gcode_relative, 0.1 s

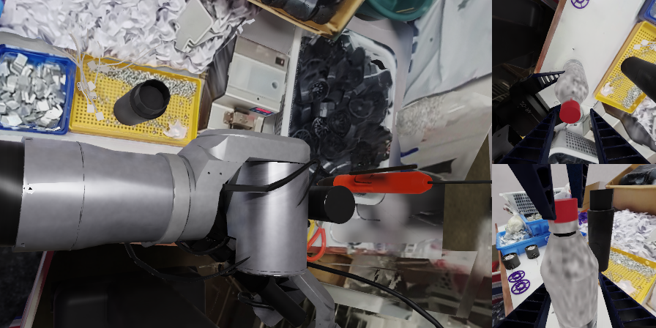R 293 13 122, 70 71 -9, 71 -70 -3, 61. L 288 16 216, 0 1 -100, 94 34 0, 47. Camera 302 201 803, 5 -43 -90, -2 -90 43

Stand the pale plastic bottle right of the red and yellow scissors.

T1 G91 G1 X0.7 Y-0.4 Z-0.2 A0.0 B0.0 C0.0 S19.8
T2 G91 G1 X0.1 Y0.1 Z-0.7 A0.0 B0.0 C0.0 S39.5
